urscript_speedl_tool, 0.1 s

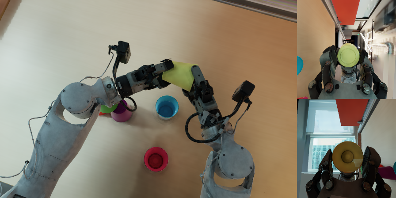R 117 679 277, -32 0 95, 1 100 0, 81. L 53 679 291, 93 0 38, 0 -100 0, 59. Camera 939, 0 96 29, 100 0 0

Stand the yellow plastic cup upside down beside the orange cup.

speedl(in_tool([0.000, 0.000, 0.000, 0.00, 0.00, 0.00]), a=5) # right
rq_move(157) # right
speedl(in_tool([0.000, 0.000, 0.000, 0.00, 0.00, 0.00]), a=5) # left
rq_move(218) # left
